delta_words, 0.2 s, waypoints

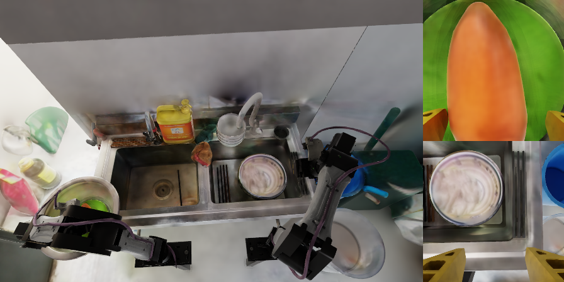R 323 753 349, -3 91 41, 100 1 5, 49. L -509 898 193, 1 92 40, 94 -15 30, 76. Camera 1140, -2 85 53, 100 2 0

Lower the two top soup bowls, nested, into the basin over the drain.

R right 0 open 1 L left 1 up 14 near 2 tipnear 1 tipleft 1 open 6
